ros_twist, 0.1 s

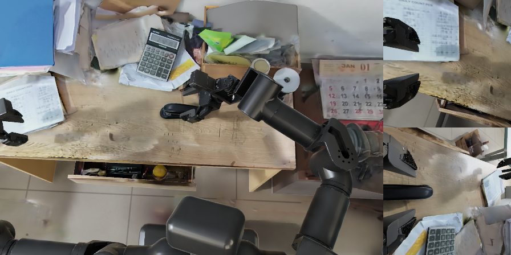R 509 87 87, 4 70 -71, 100 -6 0, 70. L 402 625 73, 20 -29 -94, -92 -38 -8, 50. Camera 69 39 1147, 32 1 -95, 4 -100 0

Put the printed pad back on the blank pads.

right_twist: {linear: {x: 0.000, y: -0.007, z: 0.023}, angular: {x: 0.00, y: 0.00, z: 0.00}}
right_gripper: {position: 0.070}
left_twist: {linear: {x: -0.014, y: 0.002, z: 0.028}, angular: {x: 0.00, y: 0.00, z: 0.00}}
left_gripper: {position: 0.050}
